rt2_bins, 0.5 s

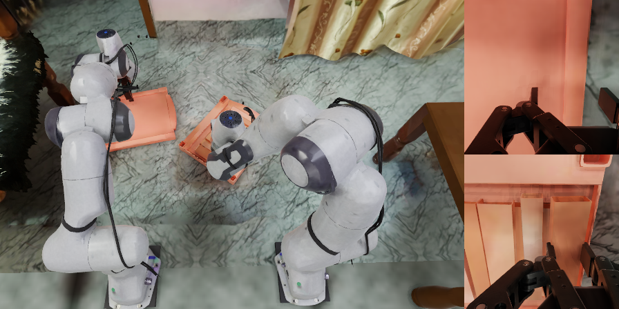R 388 2 60, 9 15 -98, -81 59 2, 32. L 747 404 45, -2 4 -100, 98 19 -1, 70. Camera -129 -30 1114, 46 -3 -89, -3 -100 2

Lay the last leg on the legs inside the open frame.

0 128 128 128 128 128 128 254 128 128 128 127 128 128 53
